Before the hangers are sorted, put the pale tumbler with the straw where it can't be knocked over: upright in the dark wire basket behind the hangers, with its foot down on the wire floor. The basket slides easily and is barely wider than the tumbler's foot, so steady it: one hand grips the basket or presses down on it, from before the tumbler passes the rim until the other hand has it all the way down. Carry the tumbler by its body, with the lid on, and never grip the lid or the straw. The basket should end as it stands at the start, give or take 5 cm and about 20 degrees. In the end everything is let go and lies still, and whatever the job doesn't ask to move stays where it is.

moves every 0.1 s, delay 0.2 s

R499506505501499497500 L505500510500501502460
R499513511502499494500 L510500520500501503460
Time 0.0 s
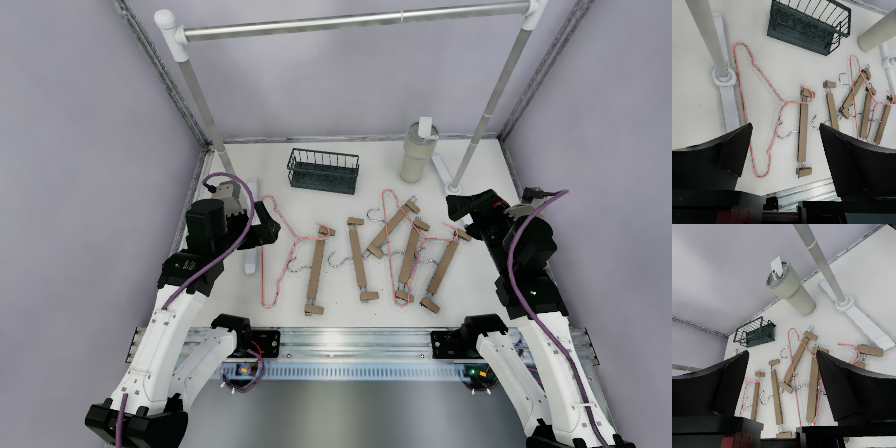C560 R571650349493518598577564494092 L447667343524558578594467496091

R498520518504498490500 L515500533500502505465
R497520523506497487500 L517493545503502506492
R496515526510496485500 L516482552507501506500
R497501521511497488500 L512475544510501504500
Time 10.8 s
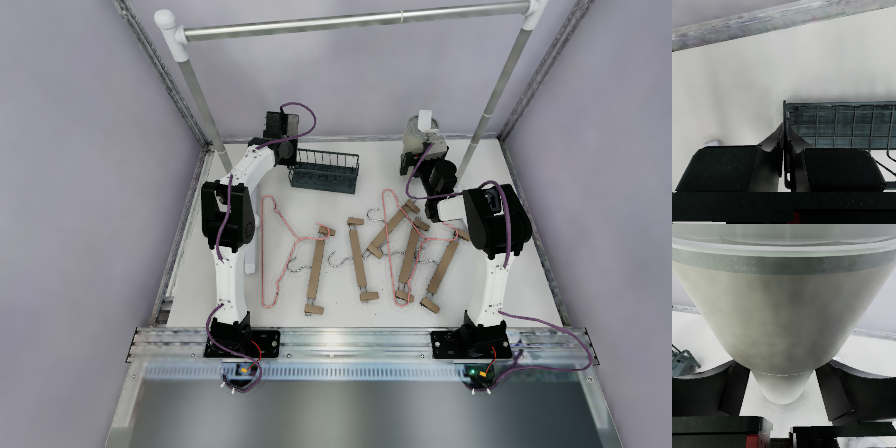C560 R558686423481497598598499519081 L455699426510575566599501484005

R501492502504500501490
R501492502504501501490
R502492502504501501490
R502492502504501501490
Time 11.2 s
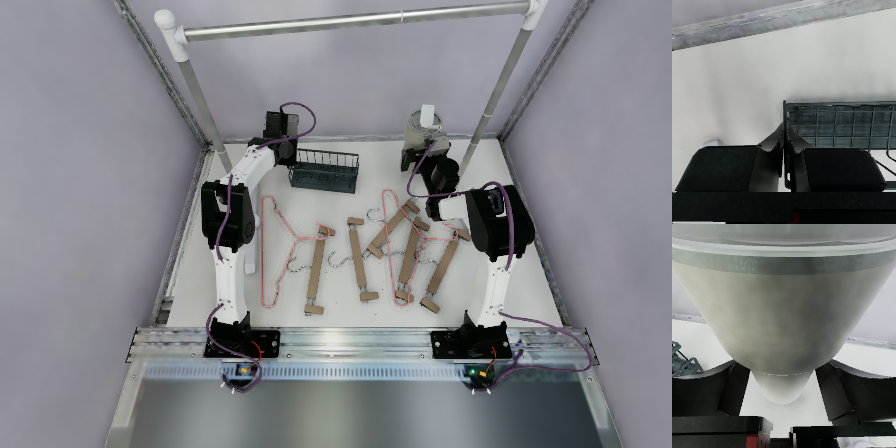C560 R558682423481494598598499519081 L455699426510575566599501485005

R501492502504500501490
R497483502504500501490
R494474502503499501490 L500501500
R484463503503497501490
R475453505503496501490
R472449507504495501490
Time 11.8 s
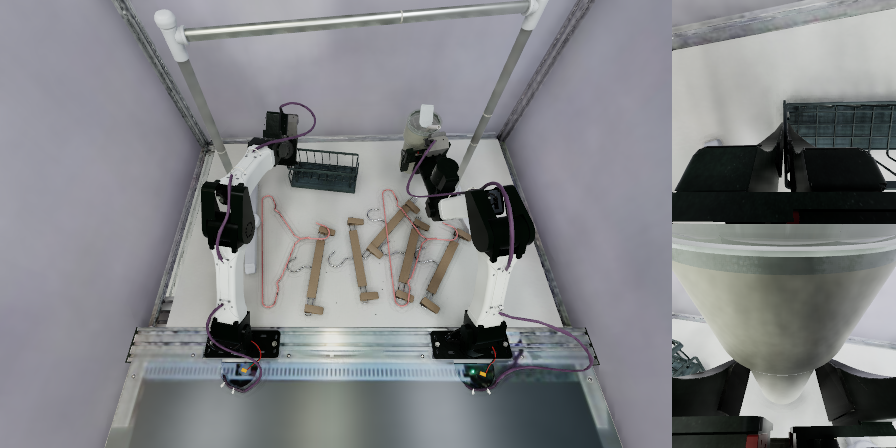C560 R557681423480495598598499520081 L455699426509575566599501485005

R468451508504495501490
R467458507502495500490
R468467507500495500490
R466470506499495499490
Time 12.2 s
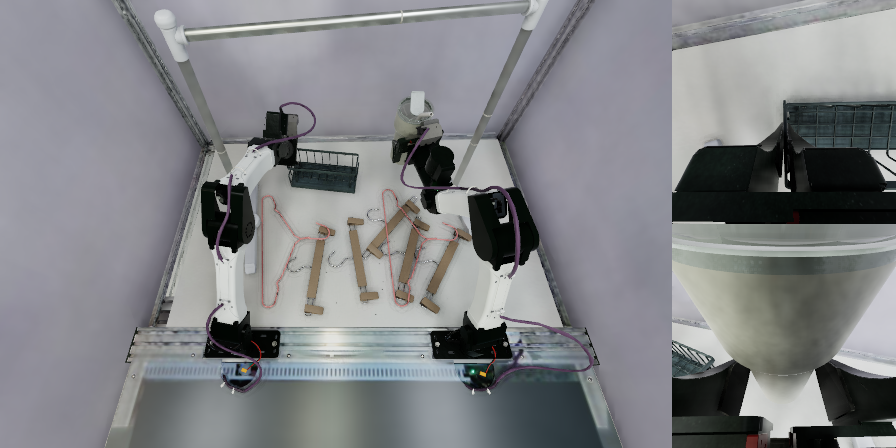C560 R547669424474492596596499526081 L455699426509575566599501485005

R464470505499495499490
R467469504499496499490
R465467504500495500490
R464467503501495500490
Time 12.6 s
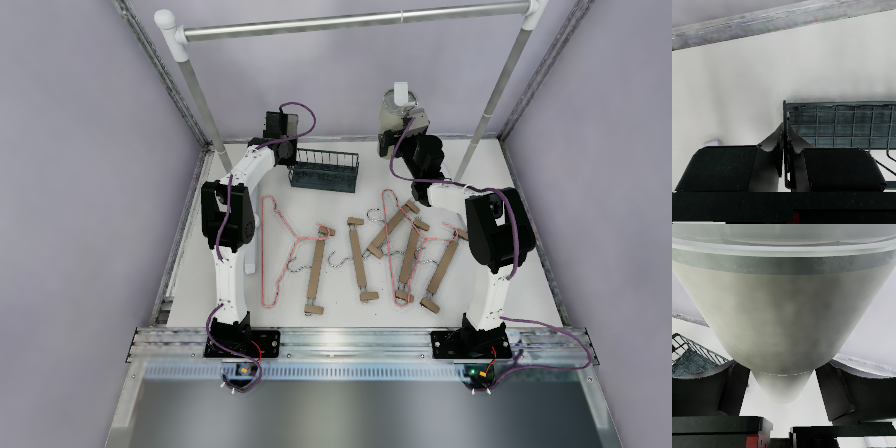C560 R535664424467495594594500533081 L455699426509575566599501485005

R466468503501496500490
R463472502501495500490
R461478501500495499490
R460484501499495499490
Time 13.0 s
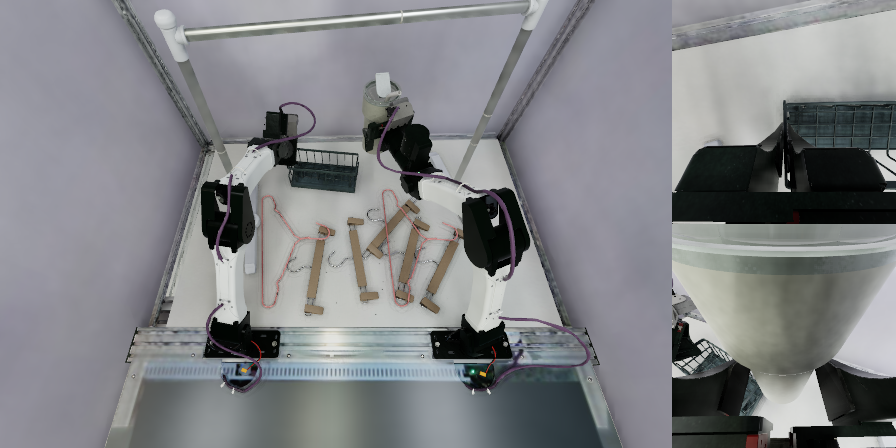C560 R522656424460496591592500540081 L455699426509575566599501485005

R458493501498495499490
R456503502497495498490
R455513504496495498490
R456527504495495497490
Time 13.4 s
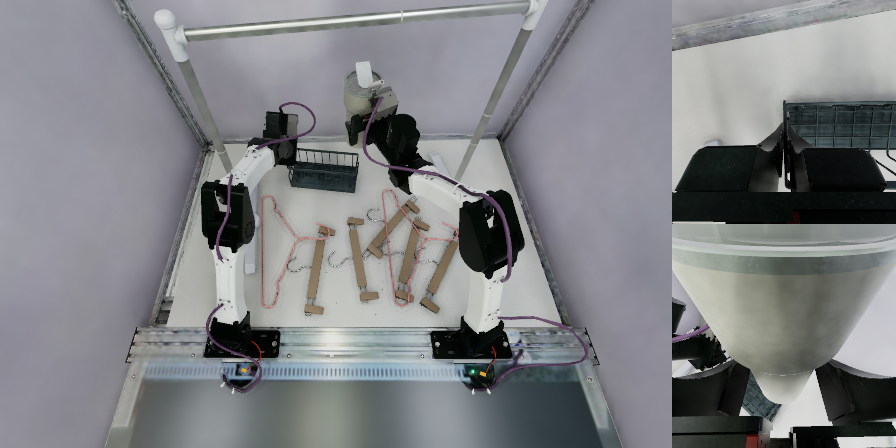C560 R509646421453494588588500547081 L455699426509575566599501485005

R461535503494496496490
R468536503495497496490
R474530504496498497490
R480520506
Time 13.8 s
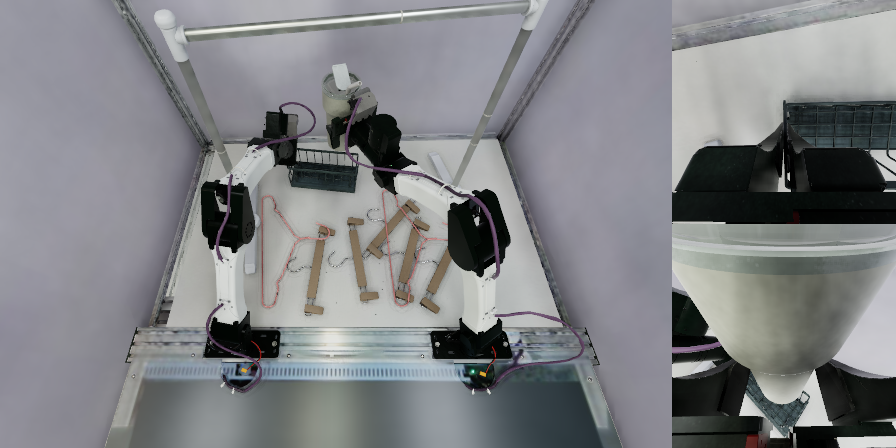C560 R496649418446496584584500554081 L455699426509575566599501485005

R486515508500500499490
R489513508
R491513508
R491515509501500500490
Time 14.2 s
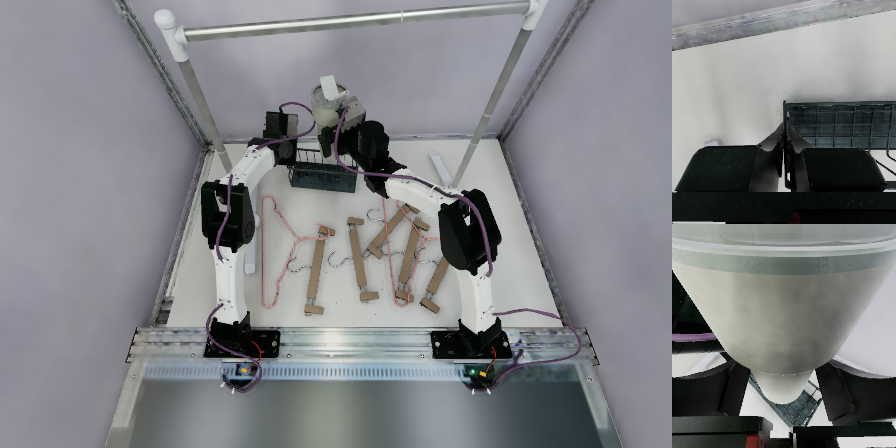C560 R490654416444501583583501556081 L455699426509575566599501485005

R491515508
R490516508
R490515507
R491512507
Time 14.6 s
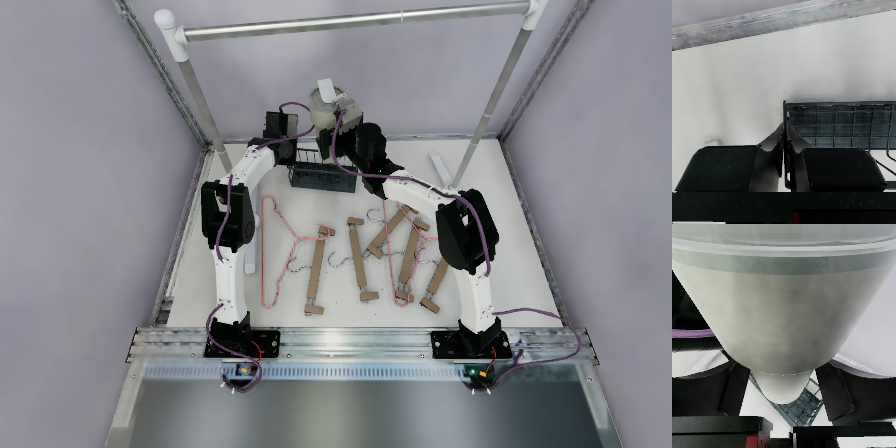C560 R488656416443502582582501557081 L455699426509575566599501485005

R493510507
R495509508
R497509510
R497510510
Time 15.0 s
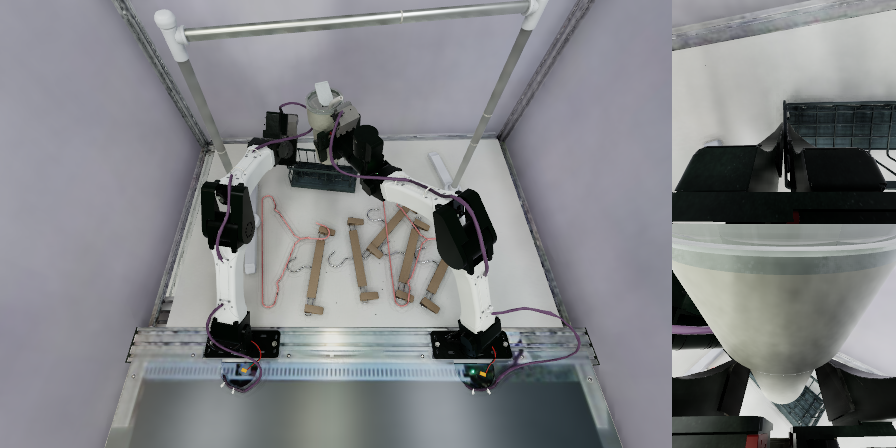C560 R487657415443502582582501557081 L455699426509575566599501485005

R497510510
R497510510
R497510509
R497510509
R496513511
R494517513502500500490
R494524512
R495530511
R496534512
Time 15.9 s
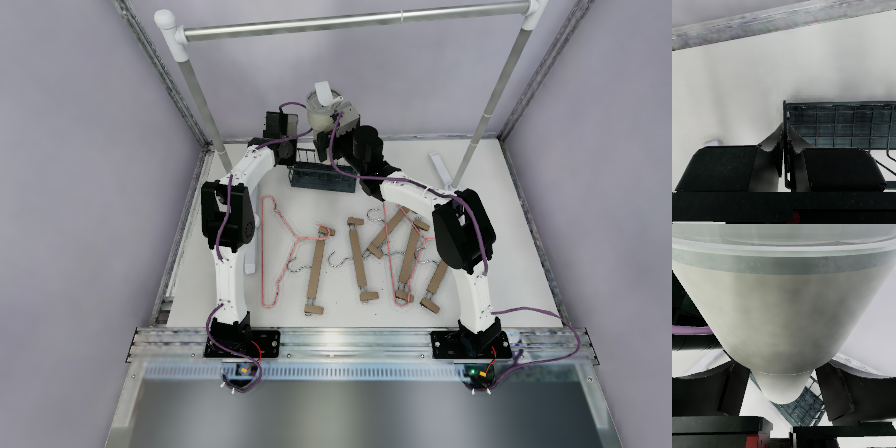C560 R486658415443502582582501557081 L455699426509575566599501485005

R498536513503501499490
R499541511
R500547509
R501551507
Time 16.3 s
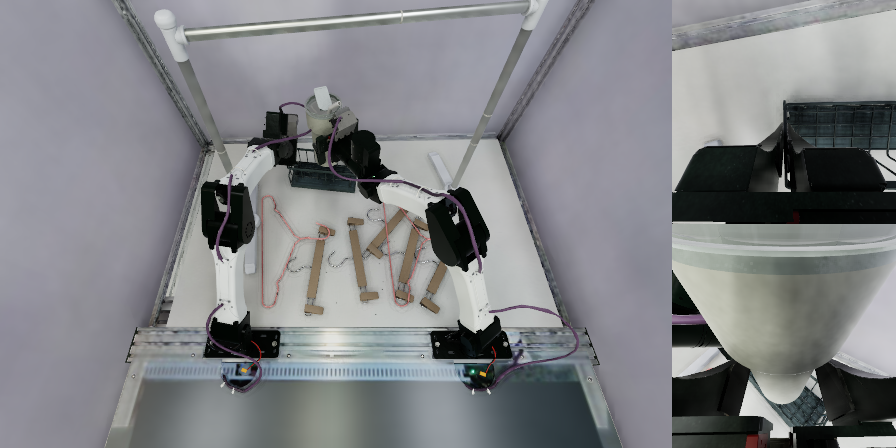C560 R485663417443501582582500557081 L455699426509575566599501485005

R502551506
R503550506
R503557505
R503565505497501496490
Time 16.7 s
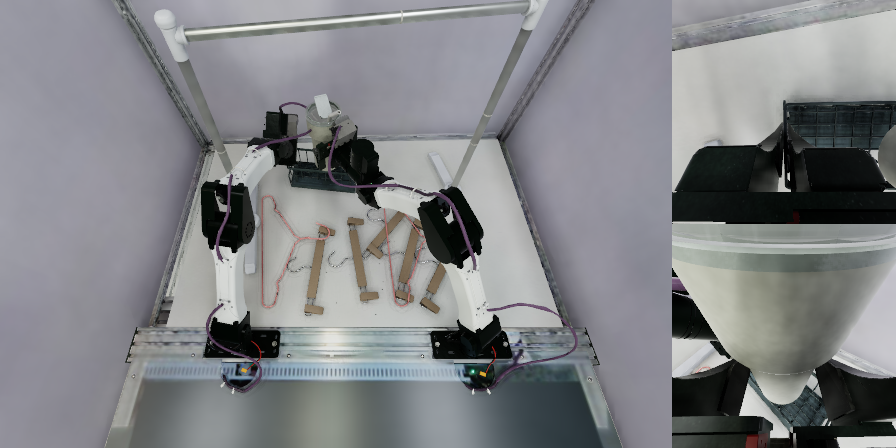C560 R485668418443498582582500557081 L455699426509575566599501485005

R504571504495501495490
R504568502492500494490
R504559500491500494490
R502544500493499496490
